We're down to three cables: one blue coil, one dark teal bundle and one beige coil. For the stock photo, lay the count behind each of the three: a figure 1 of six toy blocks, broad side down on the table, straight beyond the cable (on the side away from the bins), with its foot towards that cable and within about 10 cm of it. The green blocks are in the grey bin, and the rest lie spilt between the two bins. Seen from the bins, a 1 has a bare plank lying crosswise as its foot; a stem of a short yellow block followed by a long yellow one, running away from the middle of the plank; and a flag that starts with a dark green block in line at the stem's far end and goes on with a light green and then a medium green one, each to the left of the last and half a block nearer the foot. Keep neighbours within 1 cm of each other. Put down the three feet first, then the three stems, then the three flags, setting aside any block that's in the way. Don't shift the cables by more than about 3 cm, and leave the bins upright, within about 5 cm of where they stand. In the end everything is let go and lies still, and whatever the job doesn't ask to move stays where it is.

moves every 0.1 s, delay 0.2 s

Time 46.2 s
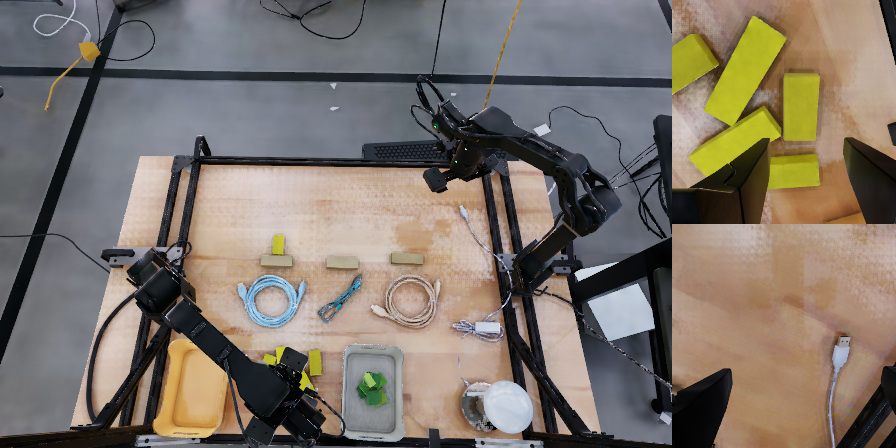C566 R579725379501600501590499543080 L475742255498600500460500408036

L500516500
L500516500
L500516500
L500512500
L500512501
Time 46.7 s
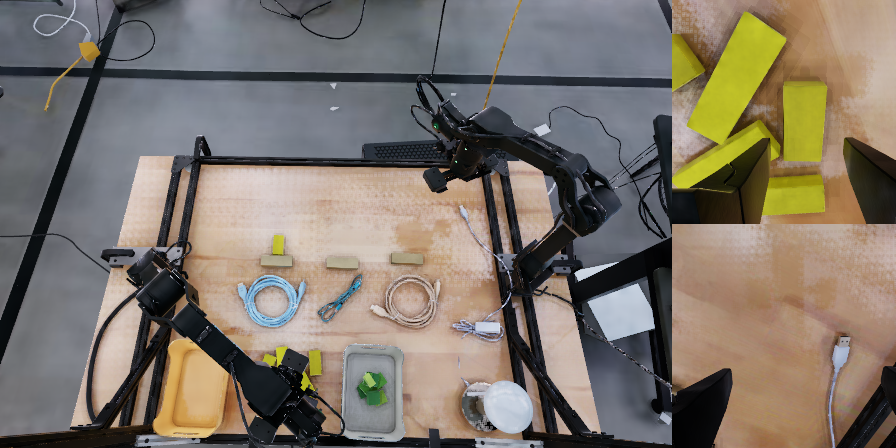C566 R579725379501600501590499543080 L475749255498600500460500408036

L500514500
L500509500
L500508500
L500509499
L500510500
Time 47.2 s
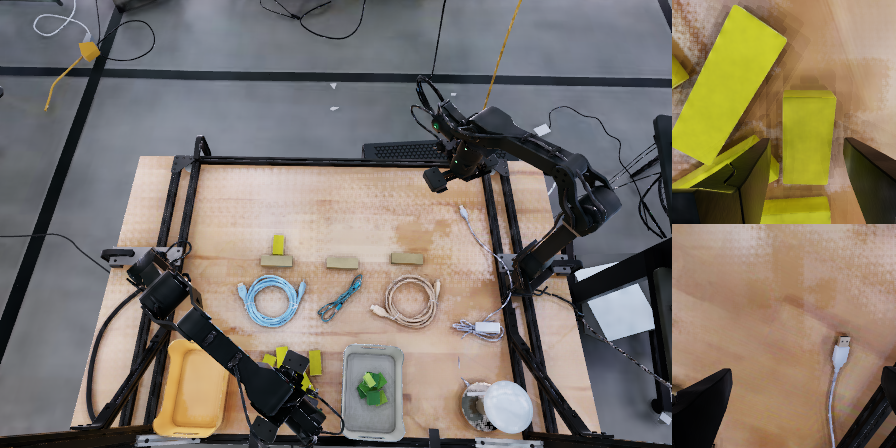C566 R579725379501600501590499543080 L475755255498600500460500408036

L500509501
L500505501500500500477
L499502500501500500477
L499500500500500500485
L500501500500500500487
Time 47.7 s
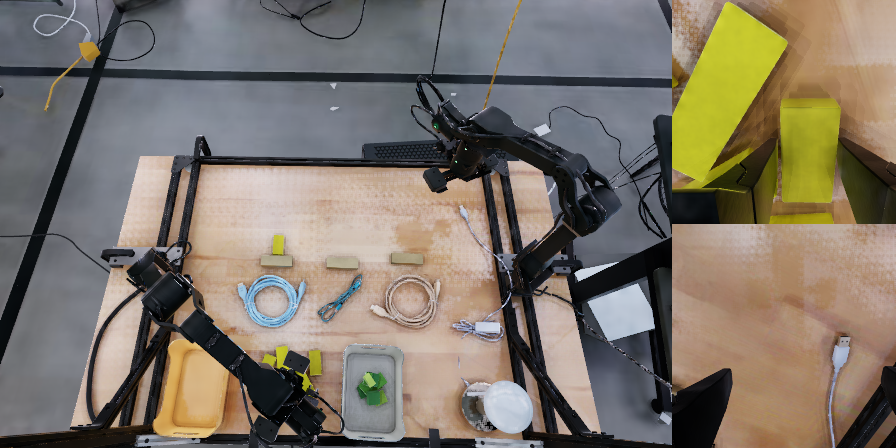C566 R579725379501600501590499543080 L475757255498600501460500408027

L500501500500500501487
L501500500500500500487
L500481501
L499461501
L500469500
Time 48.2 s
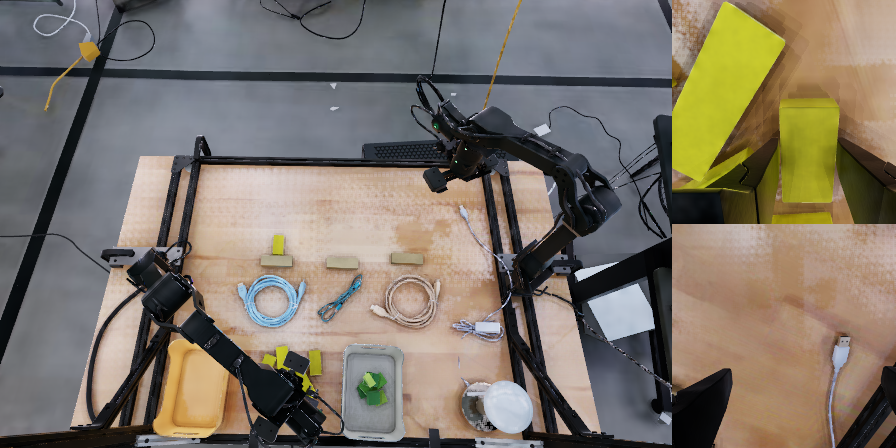C566 R579725379501600501590499543080 L475756255498600501460500408027

L500488500
hold
hold
hold
hold
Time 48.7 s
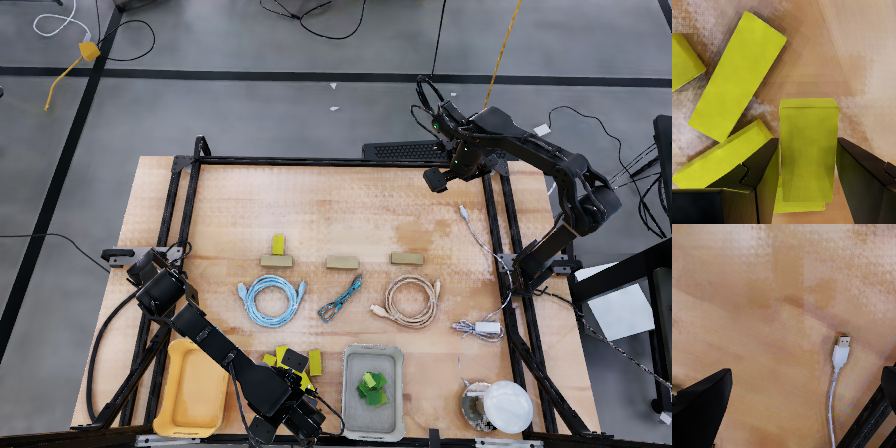C566 R579725379501600501590499543080 L475747255498600501460500408027

L503500502500498500490
L509500509500492500490
L518501519500484500490
L527500529500476500490
L533500538500470500490
L536500548500464501490
L539500557500459500490
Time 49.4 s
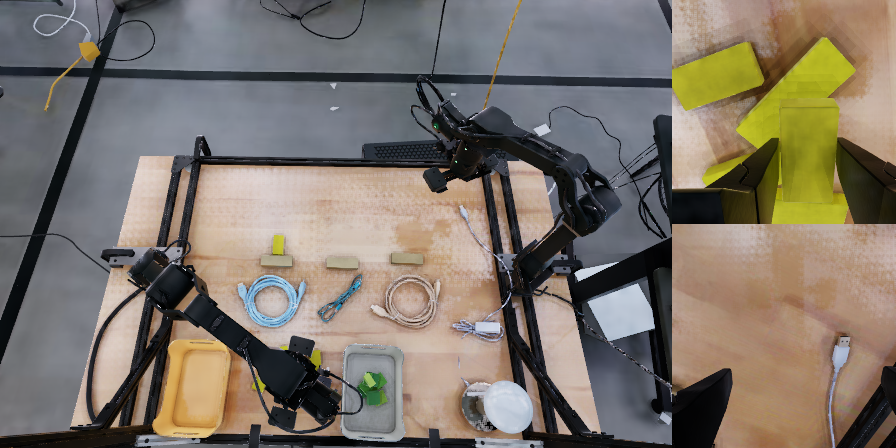C566 R579725379501600501590499543080 L485747266498600500489500401027

L537501564500456500490
L534501569500454500490
L531501575500453500490
L526501576500453500490
L519501577500454500490
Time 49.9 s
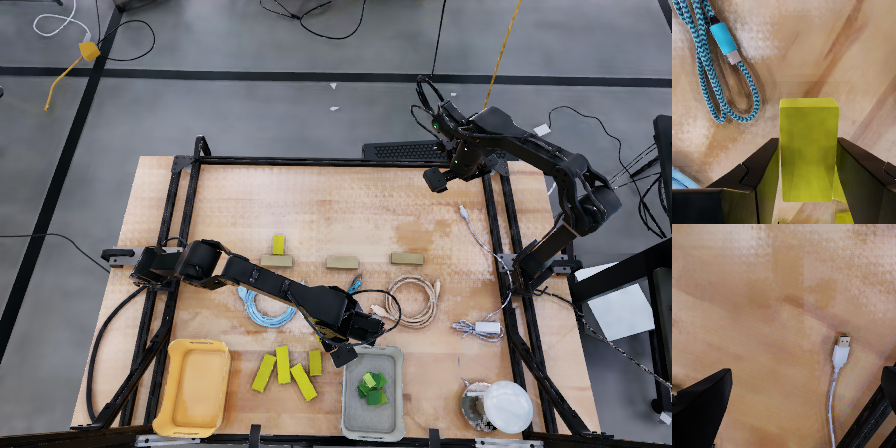C566 R579725379501600501590499543080 L505748302498600499568501426027

L513502573500457500490
L508502568500461500490
L504502559499466500490
L501500548499473499490
L499500536500480500490
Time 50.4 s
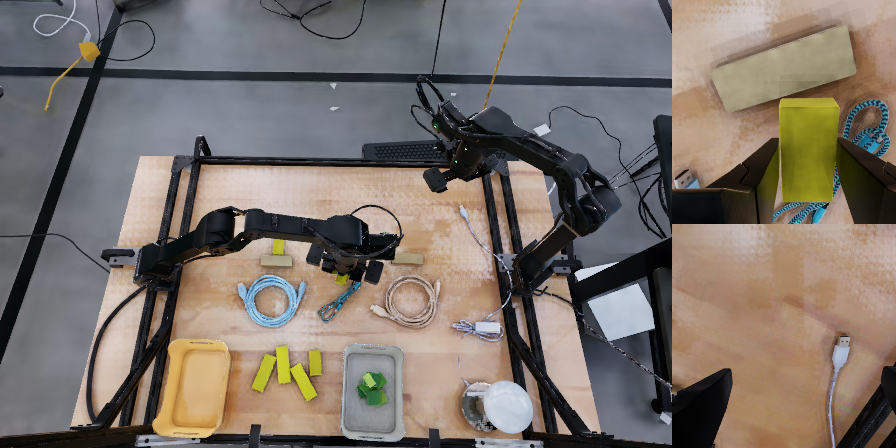C566 R579725379501600501590499543080 L510749333498600499598502481027

L499500521500488500490
L500500508500495500490
hold
hold
hold
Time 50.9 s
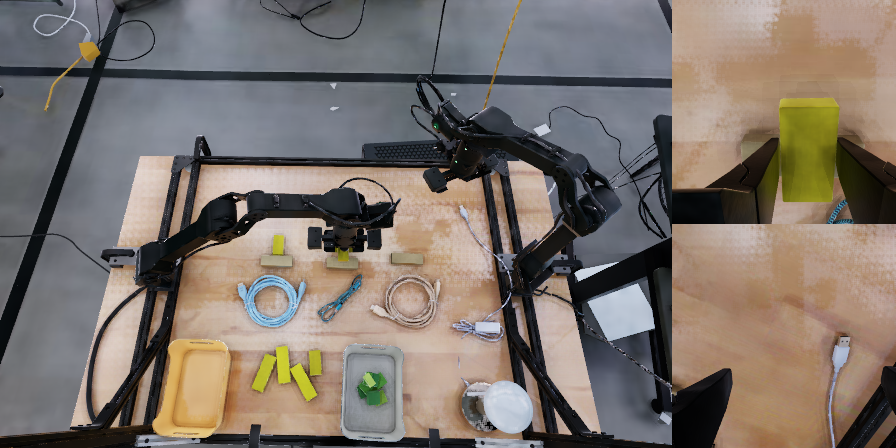C566 R579725379501600501590499543080 L510749343498600499600502501027

hold
L500502505
L500503511500501500490
L499505514
L500504515500502500490
L500503511
L501507504
L500512500
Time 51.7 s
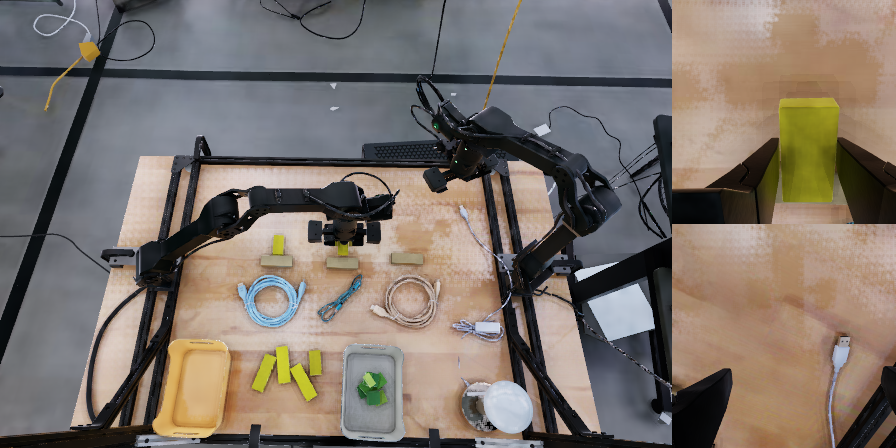C566 R579725379501600501590499543080 L510751349498600499600502499027

L500516498
L500510500
L500506499
L500506498
L499506499
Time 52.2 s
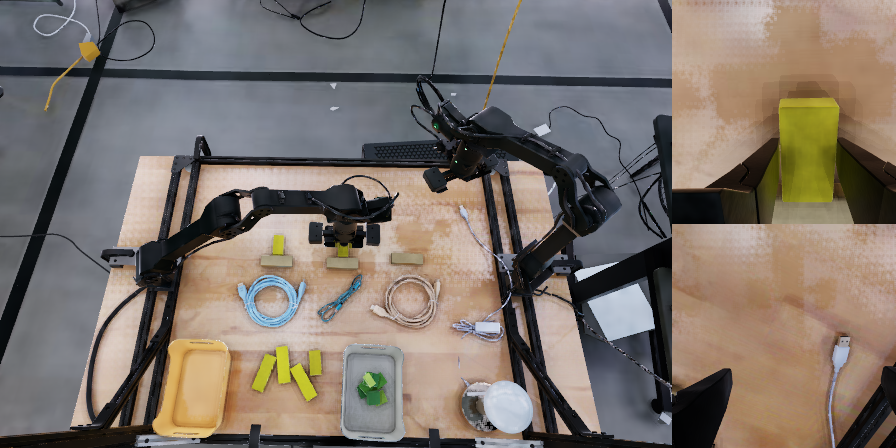C566 R579725379501600501590499543080 L510756348498600499600502498027

L499503499
L499502500500500500514
L500501500500500500510
L500500500500500500508
hold
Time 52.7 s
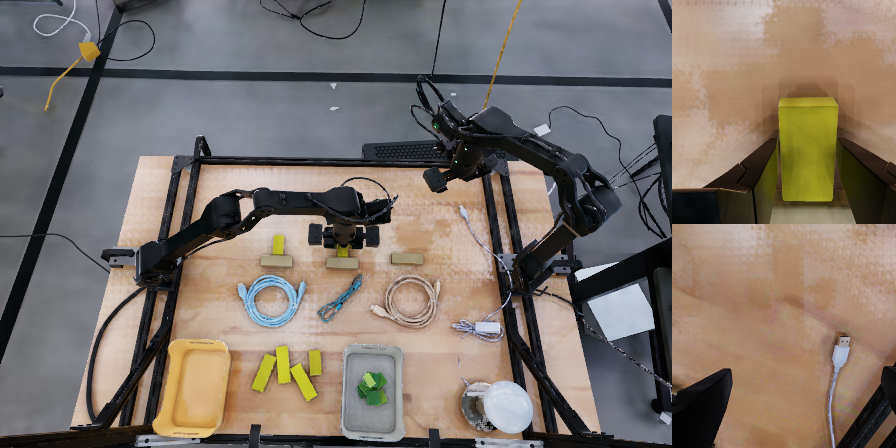C566 R579725379501600501590499543080 L510757348498600499600502498036

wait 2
L499485500
L499470499
L497461495
L494461490
L496478492
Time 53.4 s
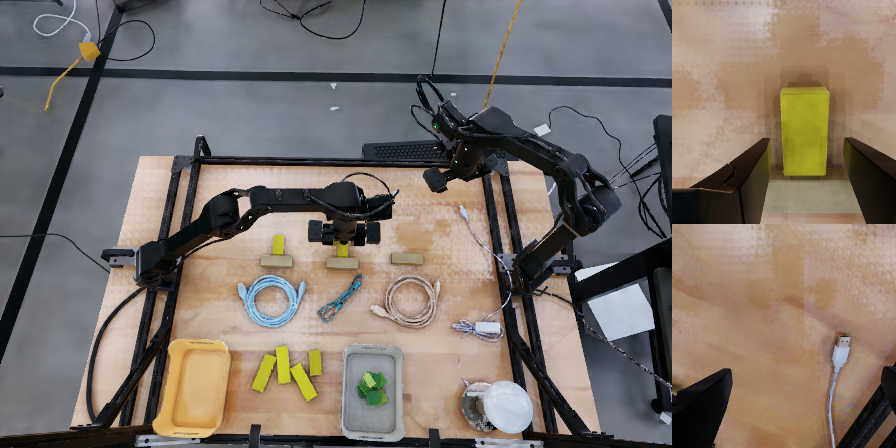C566 R579725379501600501590499543080 L509746347498600499600502498036

L499492497
hold
hold
hold
hold
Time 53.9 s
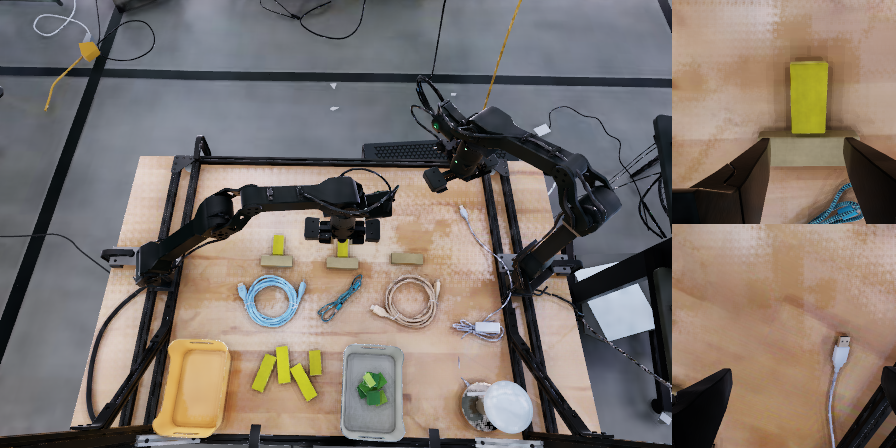C566 R579725379501600501590499543080 L508742346499600499600501499036

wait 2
L499501494
L498499476497502499500
L494499454494504499500
L489498432491507499500
L480497417488508500500
L468497410487509500500
